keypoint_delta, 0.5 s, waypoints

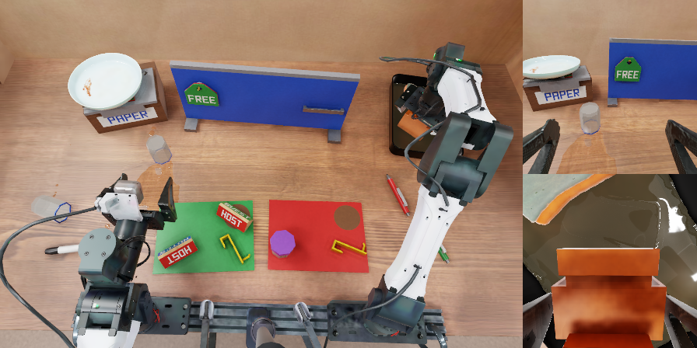R 436 744 544, 18 96 20, 71 1 -70, 95. L -231 620 292, 9 8 99, 100 -4 -9, 95. Camera 799, 1 89 45, 100 -1 0

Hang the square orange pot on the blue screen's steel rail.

R501502499498502498499501499 L500500500
